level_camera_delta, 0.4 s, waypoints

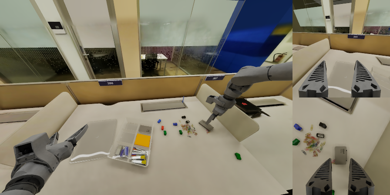R 515 559 401, 1 100 -1, 85 0 53, 76. L -385 397 228, -33 39 86, 93 0 36, 119. Base. Camera 631, 0 62 78, 100 0 0

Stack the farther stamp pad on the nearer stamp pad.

R500553500501500501502 L500500500500500500500 B500500500
